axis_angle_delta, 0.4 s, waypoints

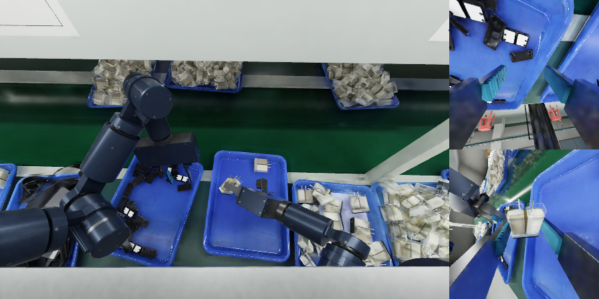R 350 -22 108, 53 67 -52, 9 -65 -76, 44. L 390 141 76, -32 -14 -94, 3 -99 14, 54. Base. Head 0 62. Camera 154 2 695, 48 0 -88, 0 -100 -1

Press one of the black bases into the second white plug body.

right position: -0.5 0.3 -1.1; rotation: -0.62 -0.75 0.22 37.4; gripper: 0.0
left position: 0.3 0.5 -3.3; rotation: 0.56 0.28 0.78 13.1; gripper: 5.2
base: 0.0 0.0 0.0
head: -0.1 -0.1
